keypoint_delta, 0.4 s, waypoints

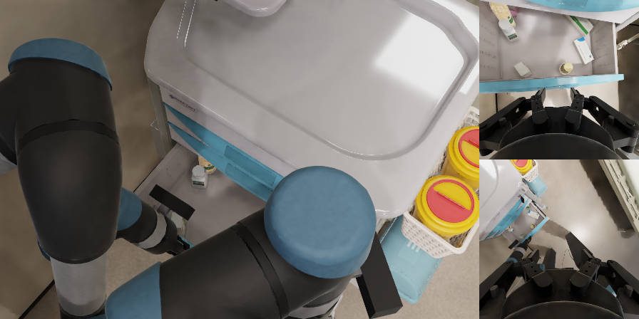R 52 664 151, -2 100 -1, 23 -1 -97, 85. L -116 1188 411, 34 94 5, 76 -24 -60, 52. Camera 973, 0 88 47, 100 0 0

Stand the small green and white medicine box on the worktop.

R500500500 L513541615431532504406496467
